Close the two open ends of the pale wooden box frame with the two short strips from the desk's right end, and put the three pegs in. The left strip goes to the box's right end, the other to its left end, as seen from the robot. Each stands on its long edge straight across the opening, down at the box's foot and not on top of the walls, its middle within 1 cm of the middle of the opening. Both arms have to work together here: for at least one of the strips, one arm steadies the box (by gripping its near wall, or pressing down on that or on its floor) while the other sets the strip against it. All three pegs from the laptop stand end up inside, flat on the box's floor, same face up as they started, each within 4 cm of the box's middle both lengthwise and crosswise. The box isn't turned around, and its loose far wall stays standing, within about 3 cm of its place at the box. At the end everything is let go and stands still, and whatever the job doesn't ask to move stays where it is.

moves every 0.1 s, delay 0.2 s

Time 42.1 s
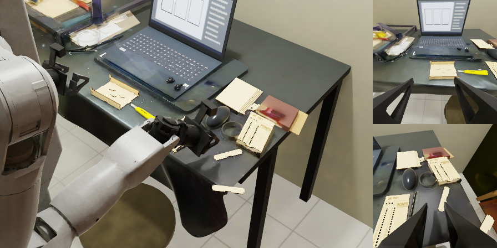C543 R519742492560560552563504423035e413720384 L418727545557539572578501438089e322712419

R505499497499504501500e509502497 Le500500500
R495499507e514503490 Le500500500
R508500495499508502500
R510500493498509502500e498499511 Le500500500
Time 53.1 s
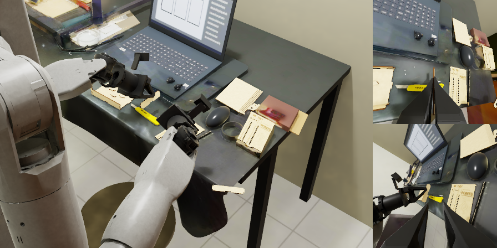C543 R493731505488536592567572481032e457717355 L474742538557575535575470441002e343719479

R551510444505451476500e628426473 L480511517510501511499
R556511439505448475500e623424481 L485518513506501507498
R560511434505446474500e615424490 L489519509503500504499
R564512430505445473500e605426498 L492516506
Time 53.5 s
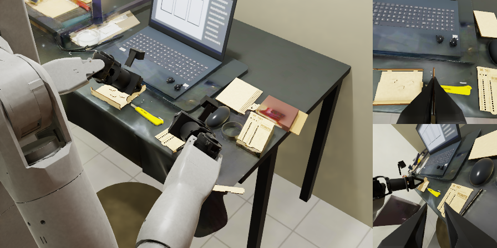C543 R497732500468533589577563504035e477708350 L464744547542577548578496438002e340717485

R567511428504445472500e593431506 L497510502
R568510429504447473500e579439513 L499508500
R567509432503450474500e565449518 L499506500
R562508436503452475500e552458523 L498505501
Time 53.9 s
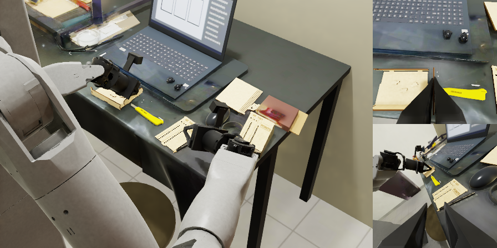C543 R505735490443535574579547539035e498696350 L461749549540577550579499438002e338716487

R558508441503454476500e543465525 L499502501
R554507447504457478500e536470526
R550505454504460480500e531474525
R546504460505463481500e527476523
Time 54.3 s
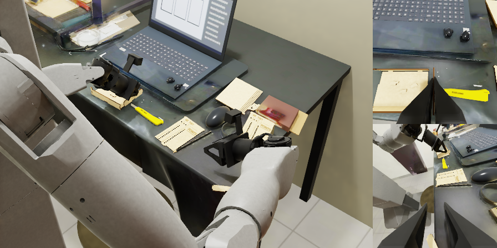C543 R518738475424546546562528574035e512686355 L461750550540577550579500438002e337716487

R541505467505468483500e522479520
R537507473505472485500e518481517
R526515485504483490500
R515522493503490494500
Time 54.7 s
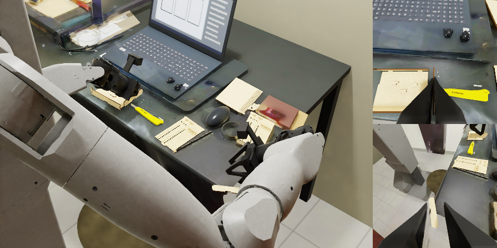C543 R531741460422561513526512596035e520679363 L461750550540577550579500438002e337716487

R506524496501495498500
R497523498e505496509
R496515502e508490506
R503507501
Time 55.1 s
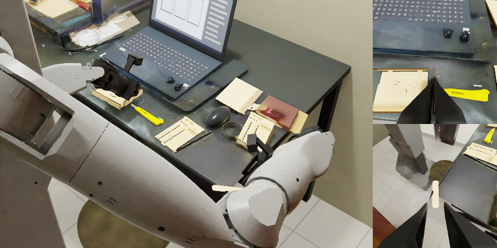C543 R538749456426567505514508599035e522677367 L461750550540577550579500438002e337716487

R511496505
R507498503
R502502500e505492501
R500502499e505492500
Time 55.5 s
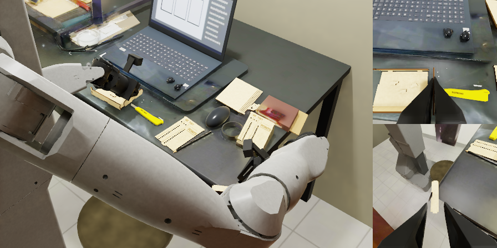C543 R537752457425566505513508599035e524676369 L461750550540577550579500438002e337716487

R502500498
R505496501
R503498500
hold
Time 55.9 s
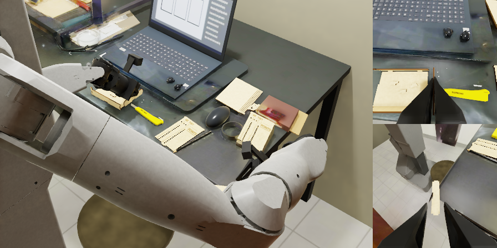C543 R536753457425566504513508599035e525674369 L461750550540577550579500438002e337716487

R499502498
hold
hold
hold
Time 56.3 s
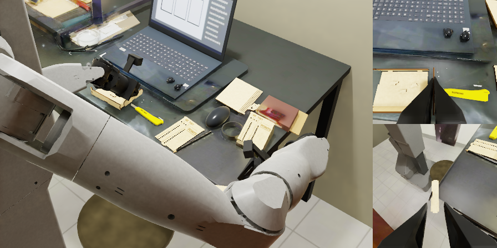C543 R537753457425566505513508599035e525674369 L461750550540577550579500438002e337716487

R500505499 L496505502
R501510497500499500500 L492510503
R500511498 L491511504
R500510499e504495506 L492511503
R497507502e505493506 L496508500
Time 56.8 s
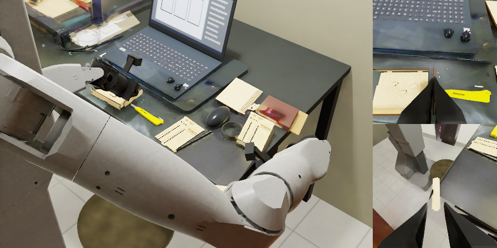C543 R538754455425566505513507599035e525674369 L460752551540577550579499438002e336716487

R500503503 L499505500
R505496507 L499503499
R503497505 L499502500
R500499502
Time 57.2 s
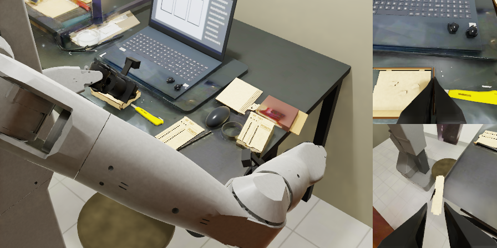C543 R536758454425566503512509599035e526673371 L459754551540577550579499438002e335715487

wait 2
R499500499 L498501499
R499500497 L497502498
R499500497500500500477 L496502499
R500499498500500500477 L496501501
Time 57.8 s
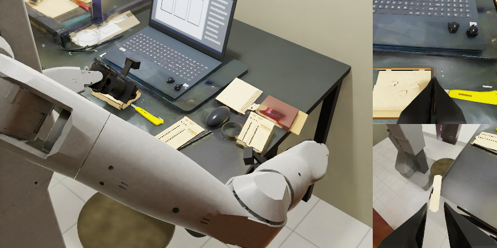C543 R537758455425566504512508599035e526673371 L459755551540577550579499438002e335715487

R500499499500500500487e506490501 L497501501
R500499500500500500494e507489502 L498502500
R502499498499498499494 L498501500500500501517
R503497501500499499494 L498501500500500501517
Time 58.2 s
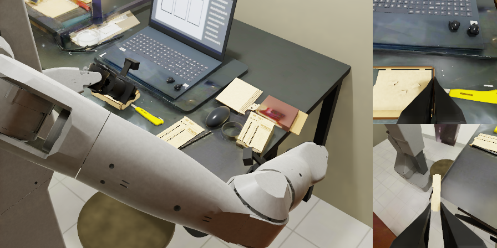C543 R536758455425565505513508599019e527672371 L458755551540577550579499438002e334715487

R499501500500500500504 L498501500500500501513
R498503497
hold
hold
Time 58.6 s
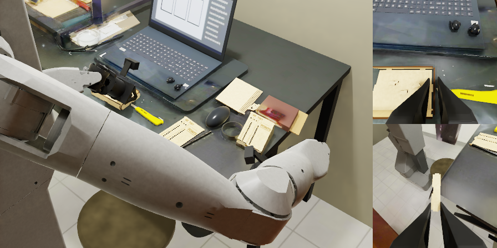C543 R537757455425566504512508599019e528670371 L458755551540577550579499438017e334715487

hold
hold
hold
hold
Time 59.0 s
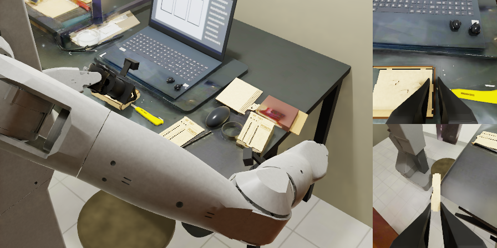C543 R537758454425566503512508599019e528670371 L458755551540577550579500438017e334715487

hold
R500488501 L500494500
R499477501500501500500 L500489500
R494465509498509503500 L501481500
R490459516497516506500 L502472500
R483472520497520509500 L506464498499500496500
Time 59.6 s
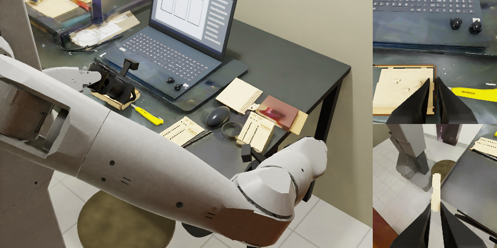C543 R535753455424565505514509599019e528668369 L457755551538578550579501438017e334715487

R479488521496522510500 L510460495497500494500
R476498522495524511500 L517465488493501490500
R472503519494523512500 L524471482491501487500
R472502519495523512500 L526481480489501486500
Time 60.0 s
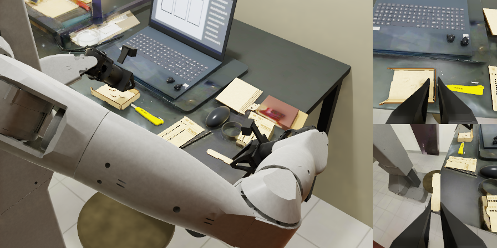C543 R531740466422557527542515590019e529665363 L458742551541577548579496439017e335715487

R474500521495523511500 L525487480489500486500
R476498521495523511500 L525489481489500486500e506502496
R475499520495523511500 L524489482490500486500e504501499
R473500520495522512500 L524488484490501486513
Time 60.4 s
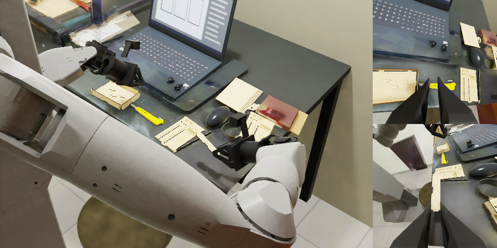C543 R520740477427547550566529569019e526667357 L467736544556575536576473440017e339717483

R472501519495522512500 L523488486490500486513
R473501521495523512500 L523488486490500486508
R472499521495522512500 L523490484490500487500e507502495
R471500521496522512500 L519494486491500489500e505501497
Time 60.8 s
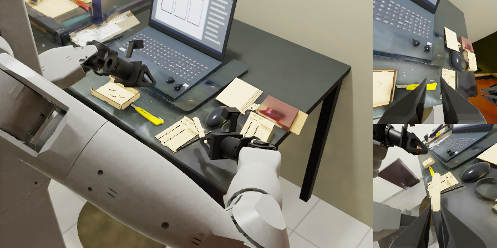C543 R512738487442540571580543541019e523670352 L476731537570567526567451445029e341718482

R471500522496522512500 L517494488492500491500
R467500523496522512500 L514495492494499492500
R466499524496522512500e477530500 L514495492494499493500
R467497524497522513500e473534503 L511500491496500495500
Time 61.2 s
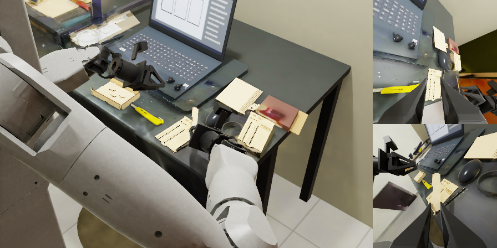C543 R505738496464539585582557509019e519675350 L483728532579559518559436451029e343719480

R468499525497523513500 L510504493497500497500
R465501523497521513500 L508504496
R467499522498519512500 L506504497
R476496519499515509500 L506501497
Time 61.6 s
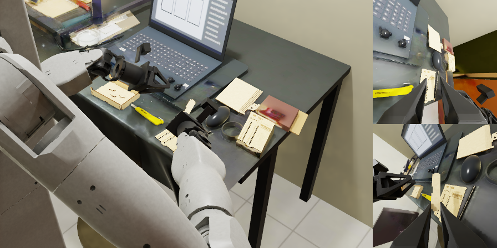C543 R497737505488540591570568479019e510686351 L487728529582555515555430454029e345720477

R482496516499512507500 L505501498
R488498511499508505500 L504500499
R492497509500506503500 L503500499
R494499505500504502500e488510504 L503500500
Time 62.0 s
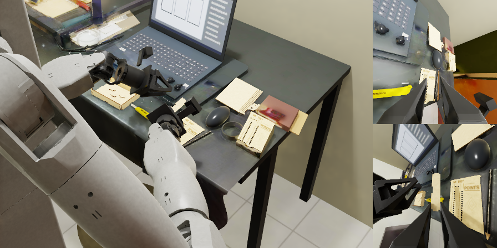C543 R488737512502543590556574464019e502695356 L488730528582555515555430455029e346720477

R495499504500503502500e490509503 L503500500
R494501502 L503500500
R494501502 L502499500
R497501501 L502498500
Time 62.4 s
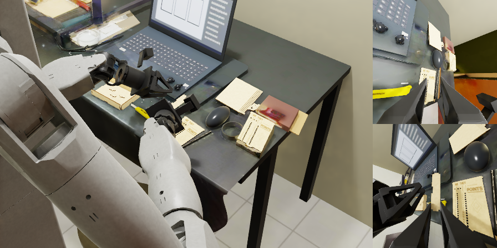C543 R488735514507543590552576460019e500698358 L489731527582555515555430455029e346720476

R498501501 L502498501
R498501501 L502498501
R498501500
hold
hold
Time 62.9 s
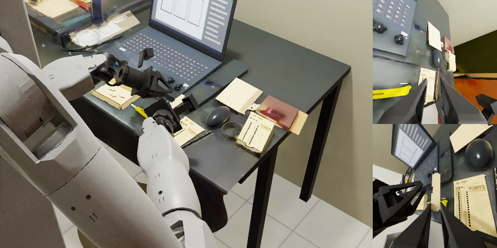C543 R487735514507543590552576460019e499699358 L489731527582555515555430455029e346720476

hold
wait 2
L505501496501503498493
L511503493503506496493
L511507492503505498495
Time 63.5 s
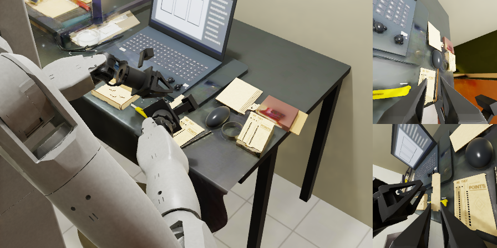C543 R487735514507543590552576460019e499699358 L490730527583554515554429454028e347720476

L508508497502503499500
L505506499
L504505500
L502503499
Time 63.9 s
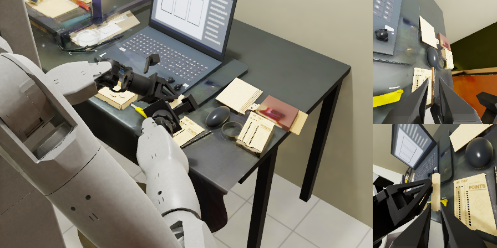C543 R487735514507543590552576460019e499699358 L494733523586551510548429450022e347720477

hold
hold
hold
L500499501501500500478
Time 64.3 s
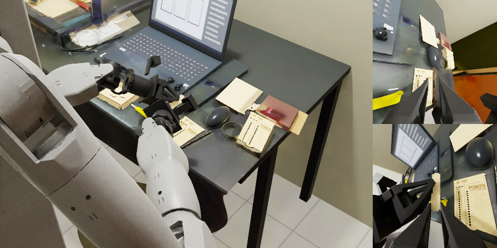C543 R487735514507543590552576460019e499699358 L494734523585551511549429449022e347720478

L500499500501500500478
L500499499500500500492
hold
hold
